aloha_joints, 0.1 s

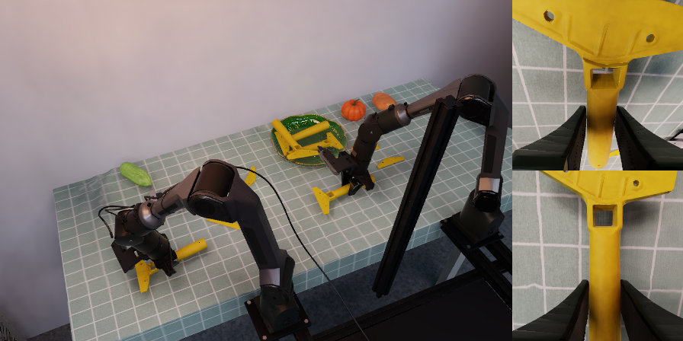R joints 40 106 -57 7 39 -56, 243 -59 38, 2 12 -99, 100 2 3, 26. L joints 55 110 -59 -24 57 -26, 224 480 44, 15 -34 -93, 99 10 13, 24. Camera -459 557 1016, 64 -29 -71, -42 -91 0
[0.951, 1.924, -1.030, -0.426, 1.001, -0.452, 0.25, 0.699, 1.850, -0.999, 0.130, 0.676, -0.977, 0.26]

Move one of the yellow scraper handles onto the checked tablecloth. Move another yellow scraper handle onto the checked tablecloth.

[0.973, 1.936, -1.030, -0.403, 1.017, -0.418, 0.20, 0.691, 1.858, -1.004, 0.170, 0.679, -1.058, 0.21]
